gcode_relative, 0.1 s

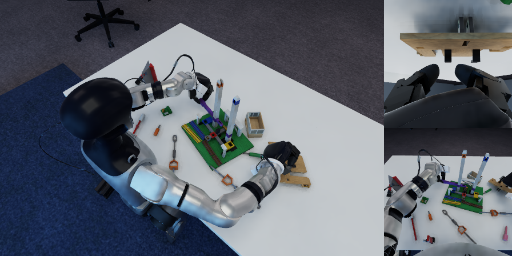R 391 -348 72, 49 -53 -69, 74 67 0, 23, tips -13 69 128, -13 99 126, -49 43 59. L 414 61 64, -14 -18 -97, 95 -28 -9, 15, tips 6 71 125, 7 92 131, 46 40 57. Camera -106 -358 794, 43 39 -81, 67 -74 0

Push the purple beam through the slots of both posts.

T1 G91 G1 X0.0 Y0.0 Z0.0 A0.0 B0.0 C0.0 S28.1
T2 G91 G1 X-1.2 Y-3.8 Z0.1 A0.0 B0.0 C0.0 S0.0
